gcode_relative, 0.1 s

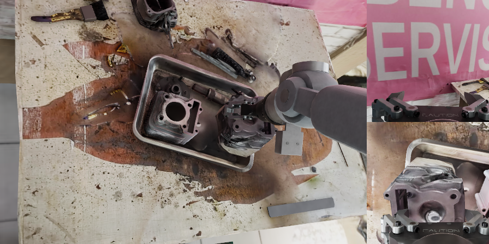R 433 -474 132, 28 -16 -95, 15 98 -12, 91. L 419 311 253, 92 -29 -25, -29 -96 1, 101. Camera 146 -2 847, 33 -38 -86, -13 -92 36

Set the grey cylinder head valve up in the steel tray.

T1 G91 G1 X0.0 Y3.7 Z-0.9 A-0.1 B0.1 C-0.3 S50.5
